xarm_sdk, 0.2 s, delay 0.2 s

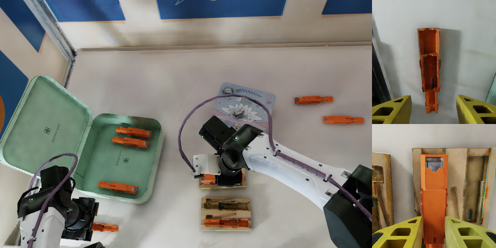R 253 -5 54, -2 20 -98, 100 7 -1, 18. L 112 351 54, 1 0 -100, 100 -5 0, 40. Camera 11 7 856, 45 11 -89, 5 -99 -10
right.set_servo_cartesian([253.3, -5.4, 54.1, -179.6, -11.4, 94.0])
right.set_gripper_position(164)
left.set_servo_cartesian([111.6, 351.1, 54.4, 179.7, -0.2, 87.3])
left.set_gripper_position(365)

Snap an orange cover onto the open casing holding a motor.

right.set_servo_cartesian([253.5, -4.0, 43.9, -180.1, -11.3, 94.6])
right.set_gripper_position(25)
left.set_servo_cartesian([107.2, 350.4, 29.8, 180.0, -0.3, 87.8])
left.set_gripper_position(374)
